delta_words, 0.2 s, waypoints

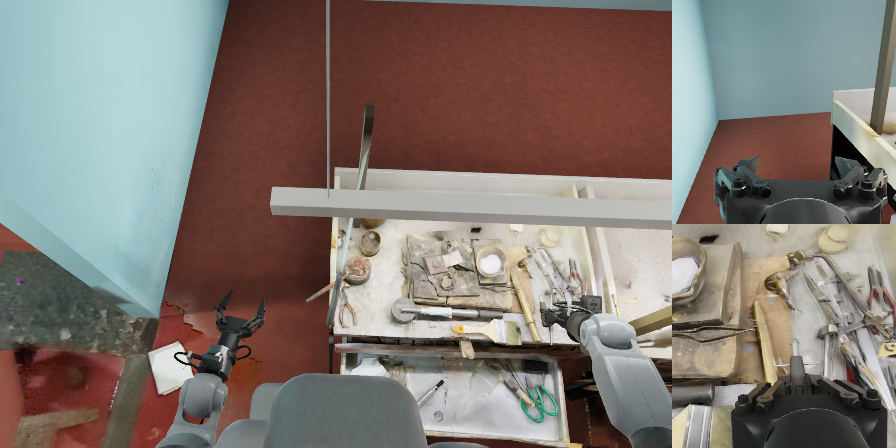R 613 1241 370, 1 89 45, 100 1 -4, 19. L -221 1152 384, 20 28 94, 98 1 -21, 89. Camera 1294, 1 89 46, 100 -1 0

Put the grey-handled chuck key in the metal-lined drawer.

R left 5 up 4 near 19 tipaway 1 close 19
